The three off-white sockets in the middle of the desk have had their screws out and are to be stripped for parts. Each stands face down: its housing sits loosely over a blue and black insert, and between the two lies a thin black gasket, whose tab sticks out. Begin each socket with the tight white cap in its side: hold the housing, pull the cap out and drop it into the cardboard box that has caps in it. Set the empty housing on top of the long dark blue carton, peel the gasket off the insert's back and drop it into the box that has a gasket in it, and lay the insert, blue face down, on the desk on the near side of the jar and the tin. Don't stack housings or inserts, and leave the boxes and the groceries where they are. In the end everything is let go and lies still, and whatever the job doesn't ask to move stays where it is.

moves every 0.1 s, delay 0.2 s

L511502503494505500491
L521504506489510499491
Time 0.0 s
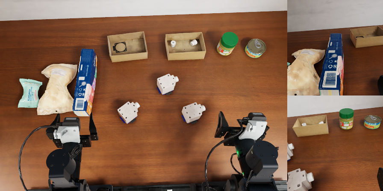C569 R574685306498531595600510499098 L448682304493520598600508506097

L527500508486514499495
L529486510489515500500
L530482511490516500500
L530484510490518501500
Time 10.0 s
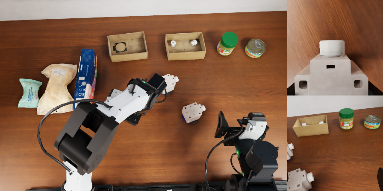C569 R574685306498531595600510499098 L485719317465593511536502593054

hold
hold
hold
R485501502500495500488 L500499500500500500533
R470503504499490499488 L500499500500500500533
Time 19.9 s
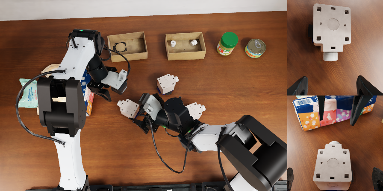C569 R493705316419542541546501589086 L474706328532587464454481413052

hold
R496510502 L503507498
R492518504 L505515495500501499500
R490525506 L507521493
R490529506 L506521489
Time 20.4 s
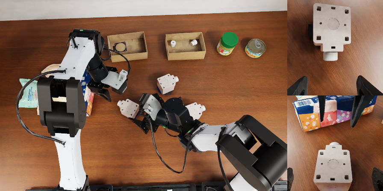C569 R492705316419540542546500589086 L474707329532588465453483413052

R491522507 L505518490
R492518507 L504515490
R493515507 L504513491
R494515506 L504511492
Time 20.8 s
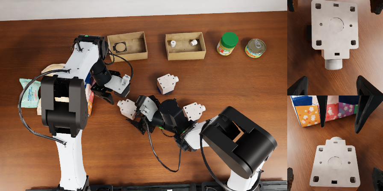C569 R490712317419542541545501589086 L476712327531588464451483414052

R494514506 L504510493
R496513505 L503508494
R496512504 L503508493
R495513504 L504509493
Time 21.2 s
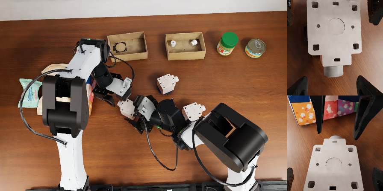C569 R488714318419542541546501589086 L476715326531588464451483415052

R495513504 L504508493
R497511503 L503506494
R498509503 L502505495
R498507503 L502504495498497500500
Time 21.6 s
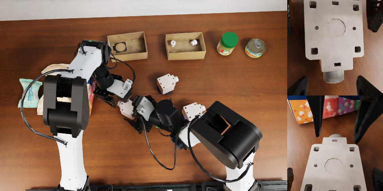C569 R487716319419542541546501589086 L477716325531588464450483415052

R498507503 L502504495498497500500
R499507503 L502504495498497500500
R499507502 L502503496
R500504501 L501501498
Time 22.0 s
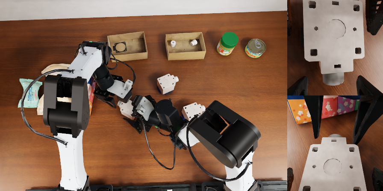C569 R487717319419542541546501589086 L477717325531588463451482415052

hold
hold
hold
hold
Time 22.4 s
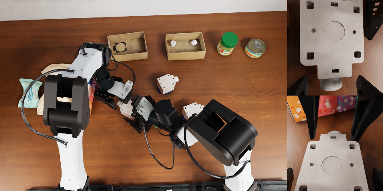C569 R487718319419542541546501589086 L478718324532587463452481414052

hold
R500500500500500500460 L500499500501501500460
R500500500500500500460 L500499500501501500460
R500500500500500500476 L500498500501501500478
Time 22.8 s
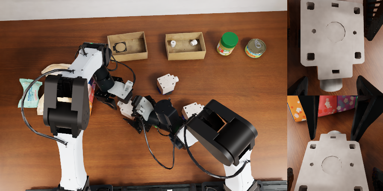C569 R487718319419543541546501589065 L478718324532587463452481414031

R500500500500500500486 L500498500501501500488
R500500500500500500487 L500498500501500500489
R500500500500500500487 L500498500500500500489
L498498501
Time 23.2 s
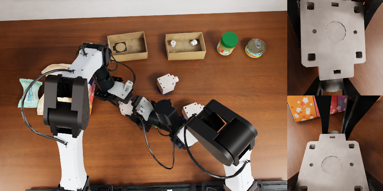C569 R487718319419543541546501589054 L478718324532587463452481414021

L496498503
L493498504
L491498506
L491498507
L488498508
L486499509
R501502499 L486501509
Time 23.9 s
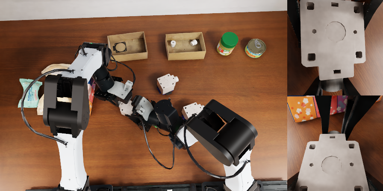C569 R486717319419542541546501589054 L477717324532587463452481414021

R502503499 L488502508
R502503498 L489502507
R502503498 L489502507
R502503498 L489503507
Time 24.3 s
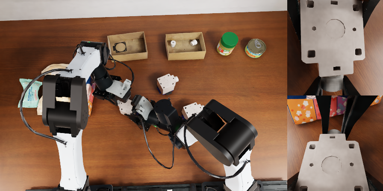C569 R486717320419541541546501589054 L477717325533587463452482414021

R502503499 L489502507
R502503499 L491502506
R502503498 L494502503
hold
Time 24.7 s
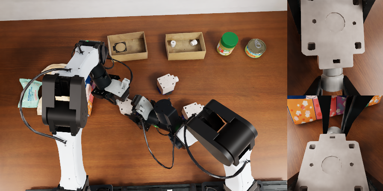C569 R486717320419542541546501589054 L474717327533587464453482414021

L503502498
L504501498
L504500499
L503500499
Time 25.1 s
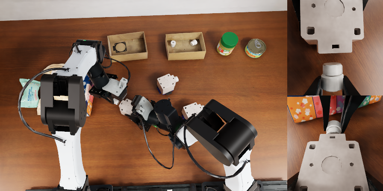C569 R486718320419542541546501589054 L473717327532588464452481414021

L502499500
L502500500
L502500500
L502500500
L502499500
R500500500500500500533 L500490506503500499490
R500500500499500500533 L497482512505500498490
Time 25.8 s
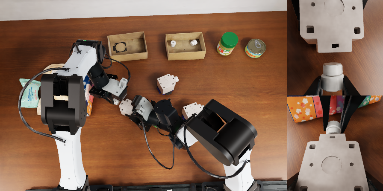C569 R487718319419542541546501589054 L473717327532587463452481414021

R499499501500500500519 L496469513505498497490
R498497502 L495459512504495496490
R498496502 L495467510504495497490
R495483505503500504500 L508464521505489495490
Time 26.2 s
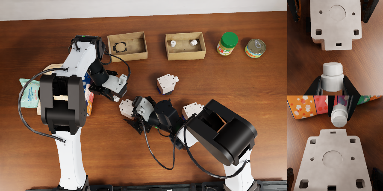C569 R487719319420543541546501589085 L473711328533587463452482414021

R493470508505500506500 L522458529505483493490
R497462505505500506500 L533466534505480492490
R501456502505500506500 L538482530501479492490
R505455499504500505500 L541496525498480492490
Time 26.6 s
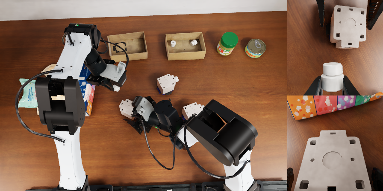C569 R487716319419542541546501589085 L476699338542587475462492408021

R506470498502500503500 L529501517497485494490
R514472495500500500500 L527499517497484494490
R521471491498499496500 L529497523500482493490
R525463490499499496500 L534496527501481493490
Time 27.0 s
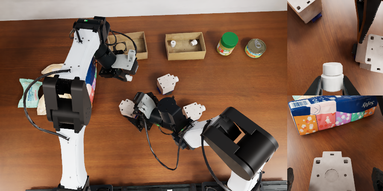C569 R489708318420542542547501588085 L487699344550584480475492404021

R525462492501498495500 L537497524498481492490
R529472491499497492500 L538498524498480492490
R528479492499496491500 L534498523498480492490
R526478495500496492500 L534498521497479493490
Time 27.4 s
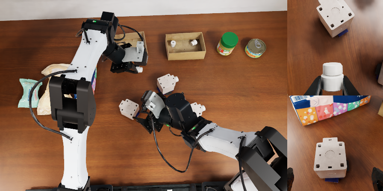C569 R501702314426556538549505587085 L498699354558581495490501400021

R524476497501495492500 L533501518495479493490
R522475500502495493500 L531503516494480493490
R520474501504495495500 L531504516494480494490
R519476501504495495500 L531506518495480494490
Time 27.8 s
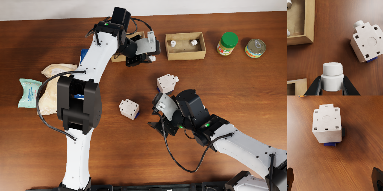C569 R513702310436570531550506587085 L511697364564576510508507401021

R519478500503495495500 L529510518495480495490
R514478502504495496500 L528513518495479496490
R511479504505495498500 L527514521495479497490
R509480504505495499500 L527514523496478497490
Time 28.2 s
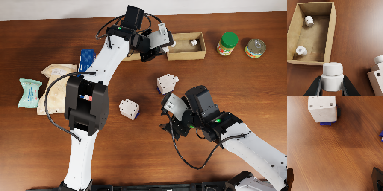C569 R522701307444578527549506587085 L523695372568570524523510403021

R504481505506496501500 L517511519497483499490
R498481506506496502500 L518504523500483498490
R495482506506496503500 L522497530503483497490
R495483506505497503500 L526497533505482497490
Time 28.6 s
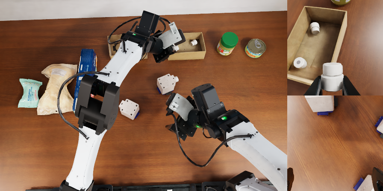C569 R526700307446580526548505587085 L532701376565570531537506407021

R495484506505497503500 L525510528503483498490
R495484506505497503500 L521520525503484498490
R496486504504498503500 L510523519502487499490
R497492502503498502500 L500522514500490500490
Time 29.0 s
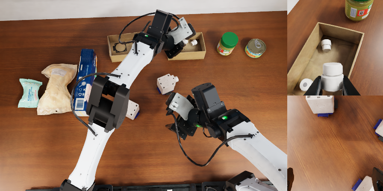C569 R525698308445579527547503588085 L542703384563566542548510413021

R498496501 L495510511501492500518
R499499500 L495501510502494499518
L496498508502495499512
L495500506500496500500
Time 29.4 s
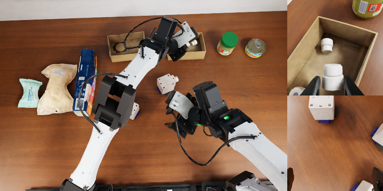C569 R524696308443577527545502589085 L543709386560566545552510415038

L495500506500496500500
L495500506500496500500
L499487510503496498500
L503473513506497496500
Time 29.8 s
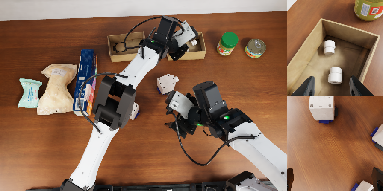C569 R524696308443577527545502589085 L543709386560566546553510416038

L495468502505502498500
L486468490502507500500
L477473475499512503500
L470465470500515503500
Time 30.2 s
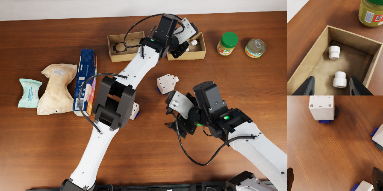C569 R524696308443577527545502589085 L543708387560566546554510416038

L470457473503516501500
L472458471503518501540
L473466467502519502540
L476473468502519502528
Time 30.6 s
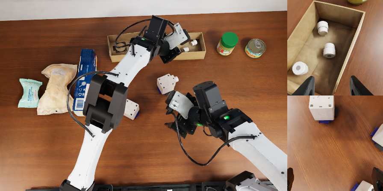C569 R524696308443577527545502589085 L533706377561572534544506410059

L476475467503520503511
L474474466503521503505
L477472471504519502500
L476470472505520502500
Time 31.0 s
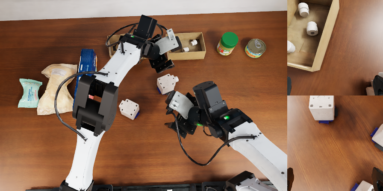C569 R524696308443577528545502589085 L524706366560578519528501404087

L474472470505520502500
L478474473506519501500
L476475473506519502500
L474477469505520503500
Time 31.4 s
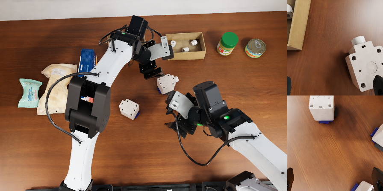C569 R524696308443577528545502589085 L516704357558581507513499401087

L477478473505518502500
L476478474507519502500
L472479470506520503500
L474480472506518504500
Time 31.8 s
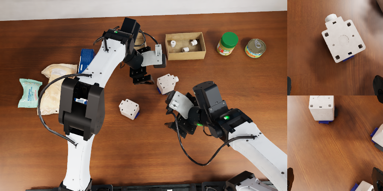C569 R524696308443577528545502589085 L508703348554584496497497400087

L472481473507518504500
L470483470507518505500
L470484470506518504500
L469485471507518504500
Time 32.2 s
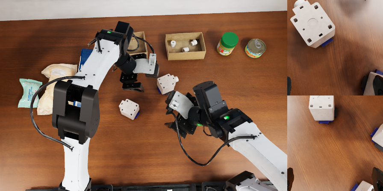C569 R524696308443577528545502589085 L500702338547587487480496402087

L468487469507518504500
L469488468506517505500
L479488478505512503500
L484493482505511502500
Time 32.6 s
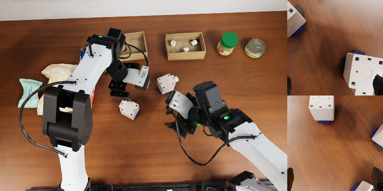C569 R524696308443577528545502589085 L491701329539590482466496406087

L486499481504509501500
L486501481504509501500
L488498485505507501500
L492494490505506500500
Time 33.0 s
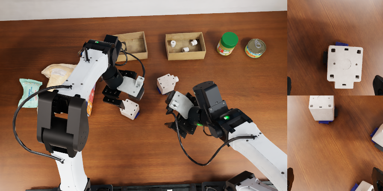C569 R524696308443577528545502589085 L487703323534592478458494409087

L495495493504504499500
L497496495504503498500
L498498495504502498500
L498498495503502498500
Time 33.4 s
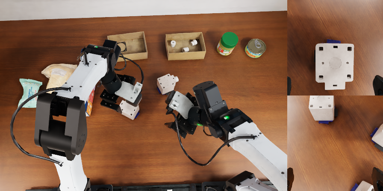C569 R524696308443577528545502589085 L485706321532592478455495411087

L499497495503502498500
L499496495503502498500
L499495495503502498500
L499492496503502498500
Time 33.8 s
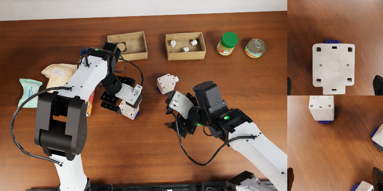C569 R524696308443577528545502589085 L485708321532592479455495411087

L500491496503502498500
L500490497503502498500
L499490497503502498500
L500490497503502498500
L500491497503501498500
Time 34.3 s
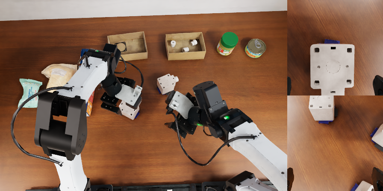C569 R524696308443577528545502589085 L485708320532592479455495411087

L500494498
L500498499
hold
hold
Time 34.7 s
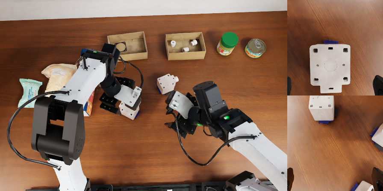C569 R524696308443577528545502589085 L485706320532593481453498412087

hold
hold
hold
hold
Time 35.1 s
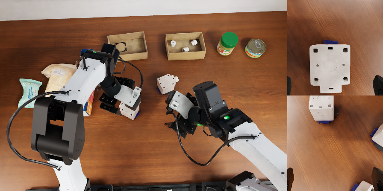C569 R524696308443577528545502589085 L485706320533593481454498411087

L502509500
L504517500500498500500
L505522497
L506522495497498501500
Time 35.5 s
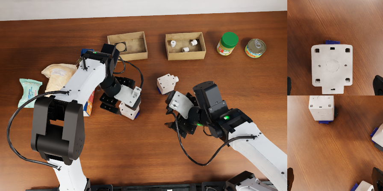C569 R524696308443577528545502589085 L486708321534593483454501411087

L506519494496498502500
L506519494496498502500
L506520493495499502500
L506520492495499502500
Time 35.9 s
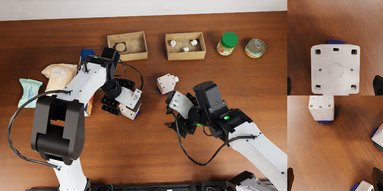C569 R524696308443577528545502589085 L486712321534593486455503411087

L505520493495499502500
L505520492494499502500
L505521492494499502500
L505519492494499502500
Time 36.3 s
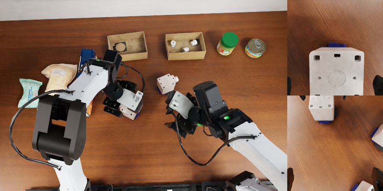C569 R524696308443577528545502589085 L487714321534593486455503411087

L504516492494499502500
L503513494495499502500
L503512494495499502500
L503512494495499502500
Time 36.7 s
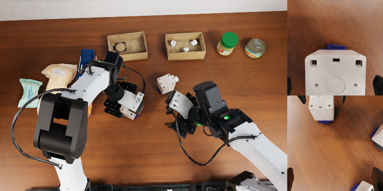C569 R524696308443577528545502589085 L488716320534593486455503411087

L502510495496499502500
L501506497
L500503499
hold
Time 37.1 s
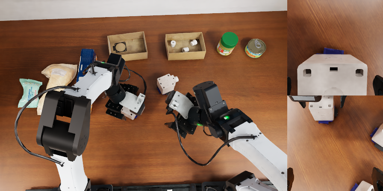C569 R524696308443577528545502589085 L488718319533593482456499410087

hold
hold
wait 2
L499500500500501500460
L500500500500501500460
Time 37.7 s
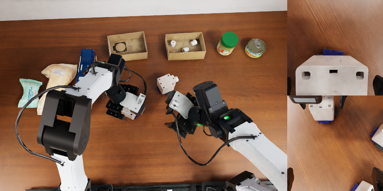C569 R524696308443577528545502589085 L489719319533593482456498410087

L500500500500501500475
L500500500500500500487
L500500500500500500487
L500500500500500500487
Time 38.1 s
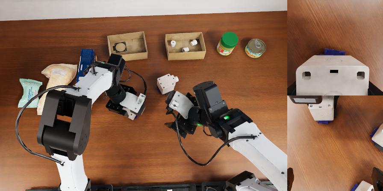C569 R524696308443577528545502589085 L488719319533593482456498410055

L502487505503500498490
L505474511506500497490
L505470512507500497490
L505467512507500497490
L505464511507500497490
L505461511507500496490
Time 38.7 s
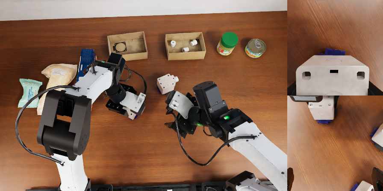C569 R524696308443577528545502589085 L489717319533593481456497410055

L505457512508500496490
L505454512508500496490
L503447514508492497490
L501442516508484497490
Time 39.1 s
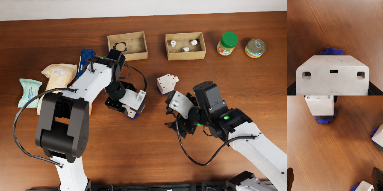C569 R524696308443577528545502589085 L489711319533593481456497410055

L496441520507478497490
L492443522506474498490
L487452525505472498490
L483458526504470498490
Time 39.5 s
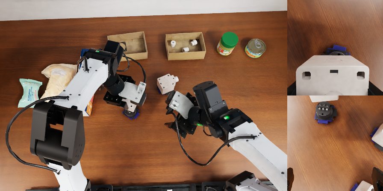C569 R524696308443577528545502589085 L488699323534593488470499405055

R493500506498493498474 L479464528504470498490
R485500513497485495474 L477468529504470498490
R479498518498478494488 L477473529505471499490
R475494521500475496500 L477476529505471499490
